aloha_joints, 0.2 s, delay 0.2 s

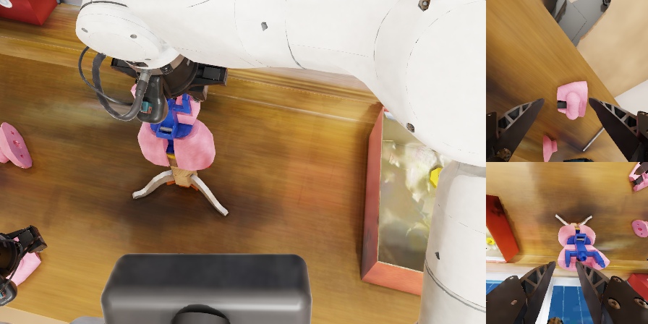R joints 55 -94 -36 -87 38 -13 64, 410 71 331, 28 -7 -96, 18 98 -2, 38. L joints -83 -33 132 -133 28 2 -29, 233 391 71, 19 12 -97, -59 81 -2, 82. Camera 0 -25 854, 49 2 -87, 2 -100 -1
[-1.451, -0.574, 2.296, -2.319, 0.494, 0.034, -0.511, 0.99, 0.952, -1.639, -0.635, -1.514, 0.656, -0.223, 1.122, 0.46]

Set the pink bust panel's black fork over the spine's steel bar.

[-1.439, -0.580, 2.326, -2.337, 0.545, 0.088, -0.503, 1.00, 0.952, -1.639, -0.635, -1.514, 0.656, -0.223, 1.122, 0.46]
